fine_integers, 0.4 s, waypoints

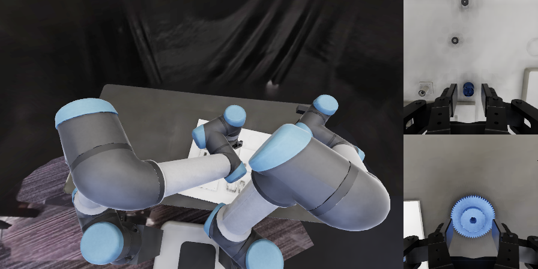R 499 -443 54, 0 0 -100, -17 -98 0, 45. L 431 -130 40, 0 0 -100, -12 -99 0, 29. Camera 40 -42 951, 44 3 -90, 10 -100 2
49893,-44294,5380,31260,-2747,-4,4520,43075,-13025,4010,-31340,1934,-7,2890

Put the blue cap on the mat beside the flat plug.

49880,-44303,5373,31254,-2763,9,4532,42939,-12933,3025,-31348,2024,84,0
